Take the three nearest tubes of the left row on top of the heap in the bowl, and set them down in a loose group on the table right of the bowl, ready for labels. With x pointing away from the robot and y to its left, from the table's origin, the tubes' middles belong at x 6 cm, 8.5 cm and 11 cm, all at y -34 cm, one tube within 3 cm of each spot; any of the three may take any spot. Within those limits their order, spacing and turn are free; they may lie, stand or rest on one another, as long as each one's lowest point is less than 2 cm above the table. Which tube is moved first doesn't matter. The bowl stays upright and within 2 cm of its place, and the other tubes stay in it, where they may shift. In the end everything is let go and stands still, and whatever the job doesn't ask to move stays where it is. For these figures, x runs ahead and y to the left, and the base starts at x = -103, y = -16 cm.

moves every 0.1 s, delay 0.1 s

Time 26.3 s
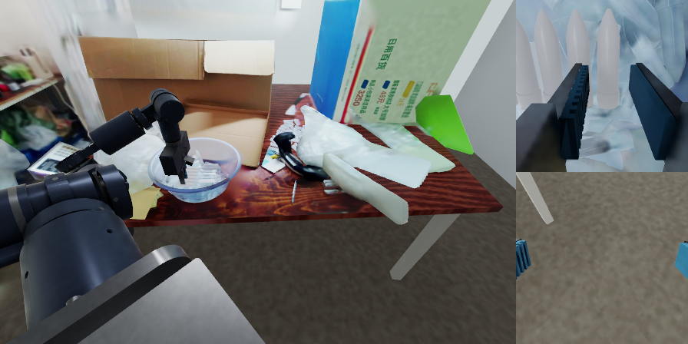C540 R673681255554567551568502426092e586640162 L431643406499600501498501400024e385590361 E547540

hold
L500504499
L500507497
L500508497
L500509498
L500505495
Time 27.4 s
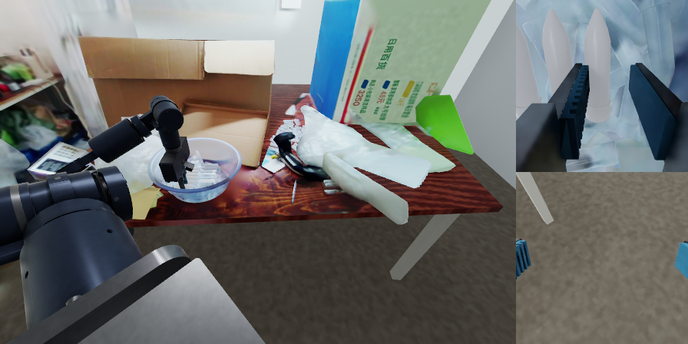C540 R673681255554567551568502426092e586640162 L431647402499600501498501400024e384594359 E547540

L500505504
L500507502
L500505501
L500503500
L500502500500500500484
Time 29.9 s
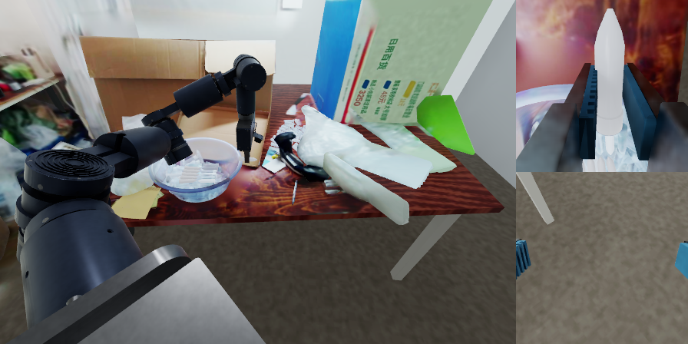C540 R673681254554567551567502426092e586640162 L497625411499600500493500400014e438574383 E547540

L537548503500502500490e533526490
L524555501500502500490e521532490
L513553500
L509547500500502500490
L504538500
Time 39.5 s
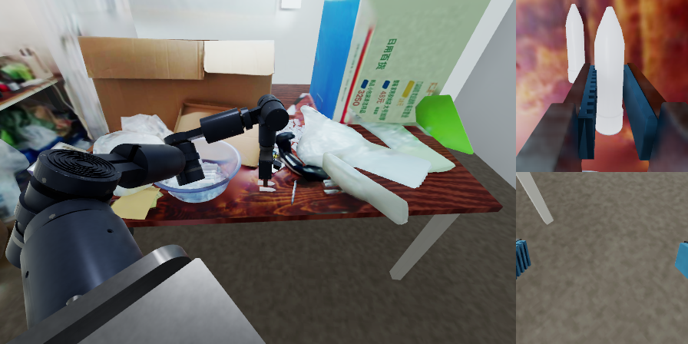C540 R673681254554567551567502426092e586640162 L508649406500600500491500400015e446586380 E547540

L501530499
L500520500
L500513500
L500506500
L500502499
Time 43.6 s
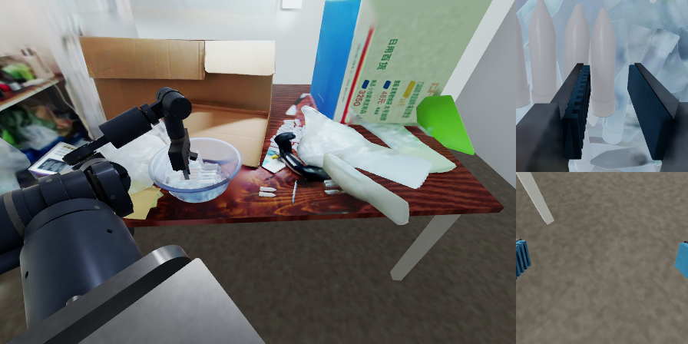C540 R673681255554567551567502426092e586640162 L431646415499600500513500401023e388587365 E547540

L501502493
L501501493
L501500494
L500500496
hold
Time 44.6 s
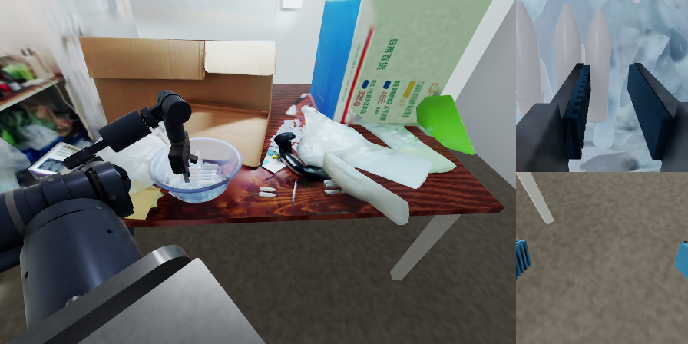C540 R673681255554567551567502426092e586640162 L432647412499600501513501401023e388589364 E547540

L500503502
L500504501
L500500500
L500500500
L499501498
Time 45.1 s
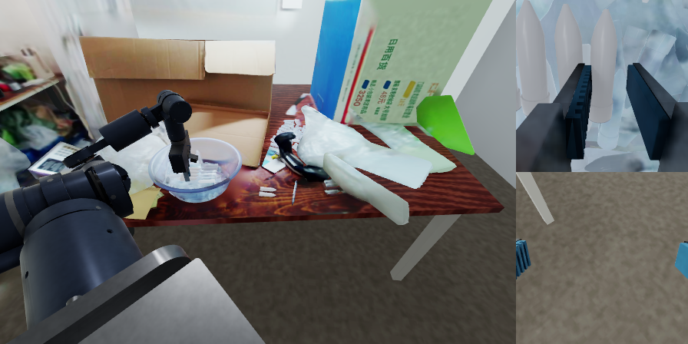C540 R673681255554567551567502426092e586640162 L432647413499600501513501401021e388589365 E547540

hold
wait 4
L500500499500501500500
L500499499500502499500
L500499497500504499500
L500500494500505500500
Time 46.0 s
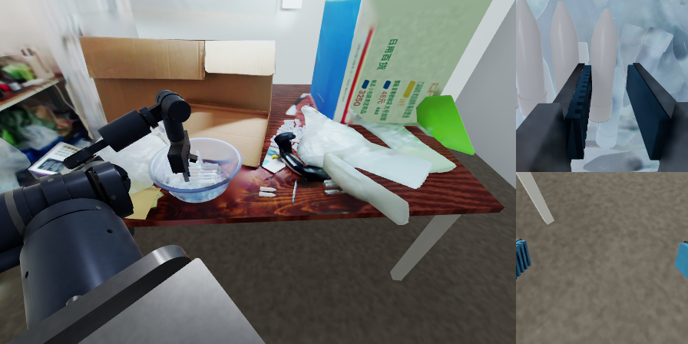C540 R673681255554567551567502426092e586640162 L431647413499600501511501401021e387589364 E547540

L500500493
L500500493
L500500495
L500500498
hold
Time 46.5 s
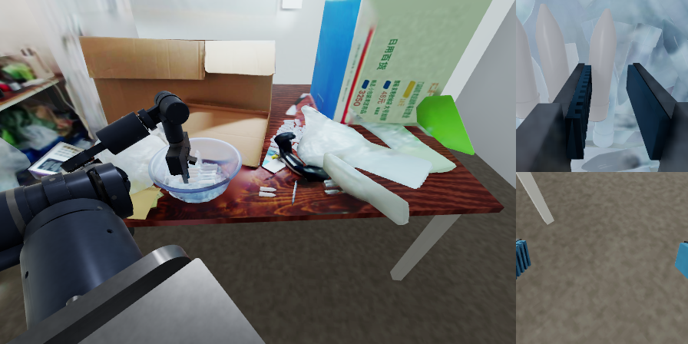C540 R673681255554567551567502426092e586640162 L431646410499600501508501400021e387590363 E547540

hold
L500501502500503500500
L500502504500506500500
L500503503500504500500
L500504500
L500505500
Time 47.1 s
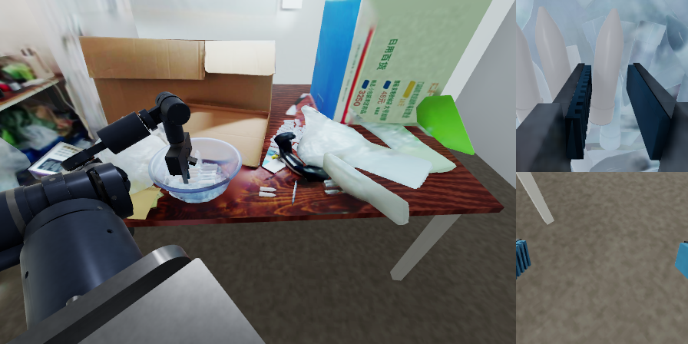C540 R673681255554567551567502426092e586640162 L431648411499600500503500400021e387590363 E547540

L500506500
L500503500500501499487
L500501500500501499487
L500500500501500500494
L500500500500500500494
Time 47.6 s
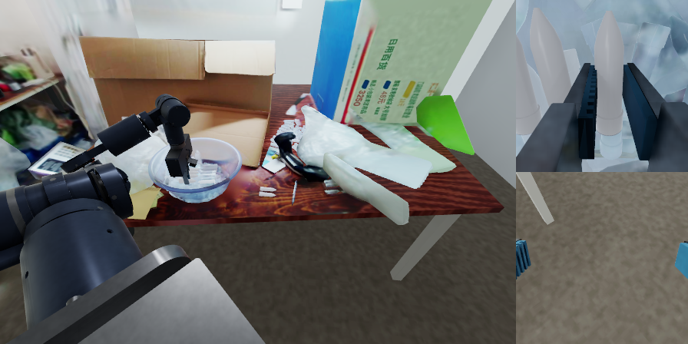C540 R673681255554567551567502426092e586640162 L431649411499600501503501400015e387591363 E547540

L500501500500500500494
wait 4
L501485500
L503471499
L519459498
L533452495500501500490
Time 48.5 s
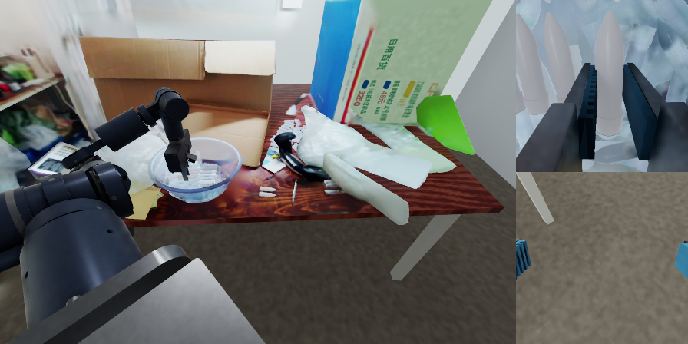C540 R673681255554567551568502426092e586640162 L435639410499600500503500400014e389584366 E547540

L545456494500503500490
L553463493501503500490
L557470492501503499490
L563475492501504499490
L567484490501504499490
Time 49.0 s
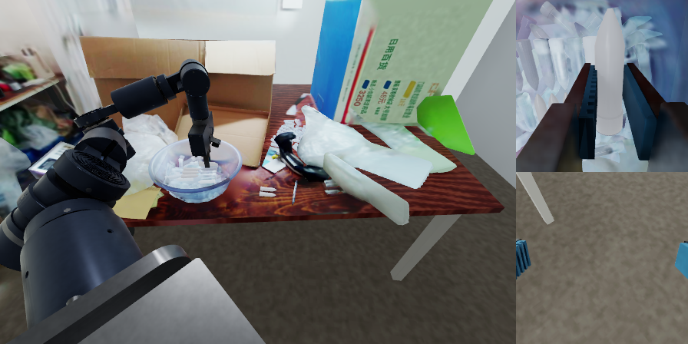C540 R673681254554567551567502426092e586640162 L462622405499600500499500400014e405569378 E547540

L567490489501504499490
L565500489500503499490
L565508489500503499490
L557525490500503500490
L550538491501503500490
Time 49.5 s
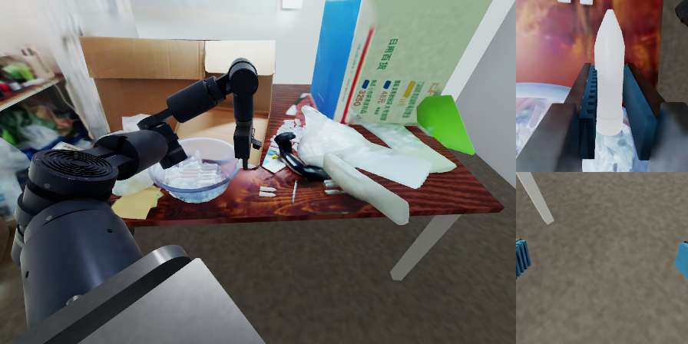C540 R673681254554567551567502426092e586640162 L496625400500600500494500400014e433577383 E547540

L535549493500503500490
L523556495500503500490
L513552497500503500490
L509546498
L504537499500502500490
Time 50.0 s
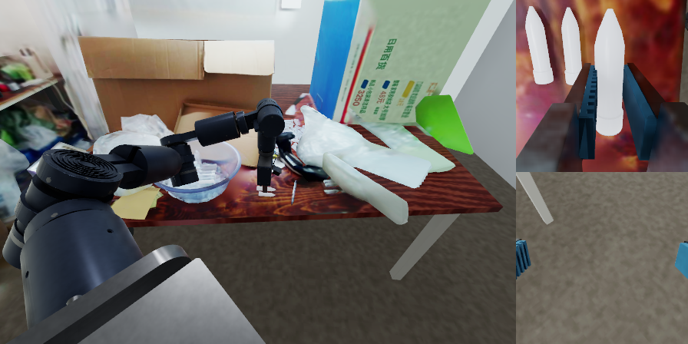C540 R673681254554567551567502426092e586640162 L508651398500600501490501401014e443588380 E547540

L502530498
L501520499
L500513500
L500506500
L500502500
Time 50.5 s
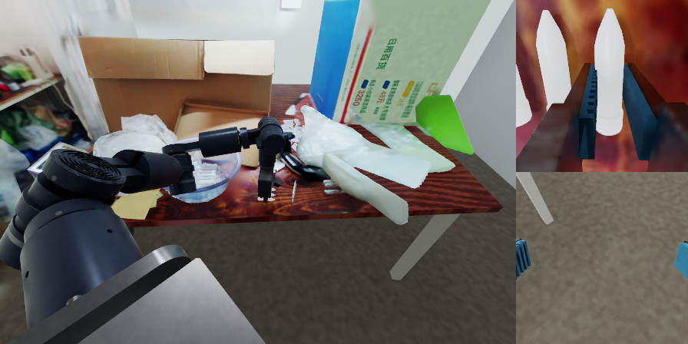C540 R673681254554567551567502426092e586640162 L508661398500600501488501401014e443593378 E547540

hold
hold
L500500500500500500514
L500500500500500500508
L500491500
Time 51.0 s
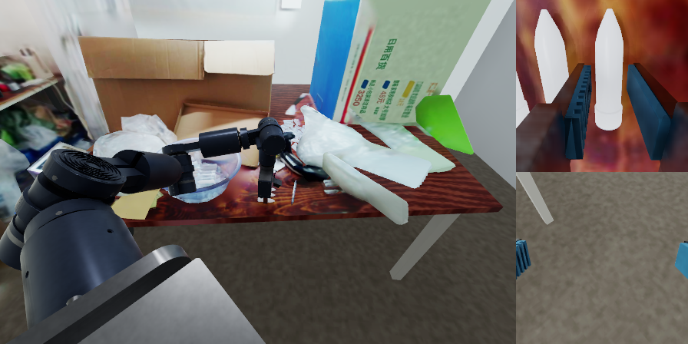C540 R673681254554567551567502426092e586640162 L508661398500600501488501401023e443593378 E547540

L500483500
L500469500
L500459500
L501458501
L501462500
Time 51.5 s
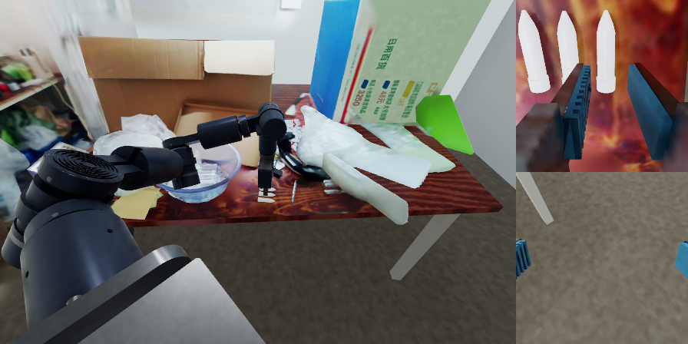C540 R673681254554567551567502426092e586640162 L508647398499600501488500401022e444588380 E547540

L500472500
L500481500
L500491500
L501497500
hold
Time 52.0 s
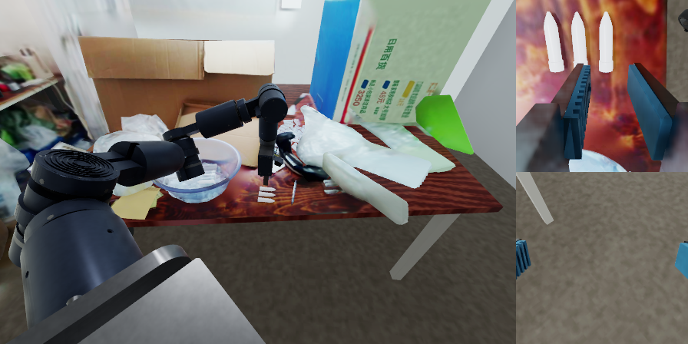C540 R673681254554567551567502426092e586640162 L508636398500600501488501401022e446583381 E547540

hold
hold
hold
hold
hold
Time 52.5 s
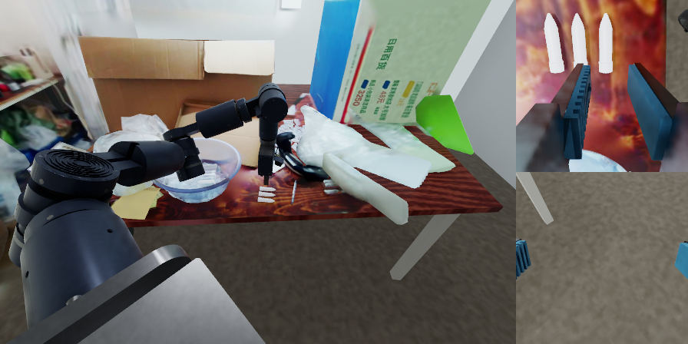C540 R673681254554567551567502426092e586640162 L508636398500600501488501401022e446582381 E547540

hold
hold
hold
hold
hold
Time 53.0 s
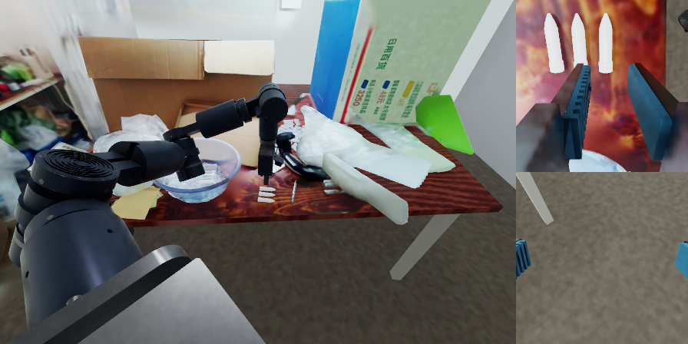C540 R673681254554567551567502426092e586640162 L508636398500600501488501401022e446582381 E547540

hold
hold
hold
hold
hold
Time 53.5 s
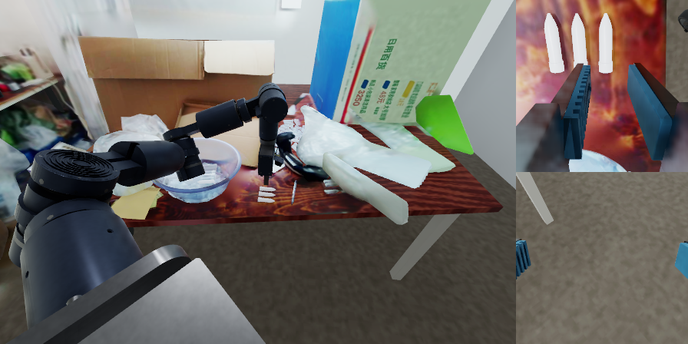C540 R673681254554567551567502426092e586640162 L508636398500600501488501401022e446582381 E547540

done
